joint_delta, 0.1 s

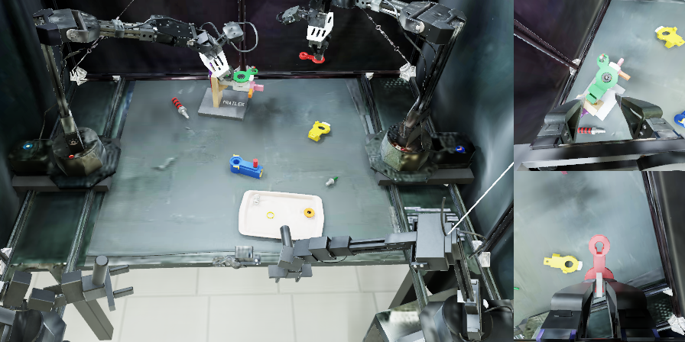R joints -47 -2 8 0 82 -26, 252 -230 221, 1 1 -100, 94 -35 1, 6. L joints 25 6 15 22 37 -12, 247 54 175, 42 -41 -81, -87 -44 -22, 59. Camera -883 -16 1017, 65 -2 -76, -2 -100 0

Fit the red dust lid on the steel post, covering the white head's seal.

R511562412504522487494 L494494502514499493501
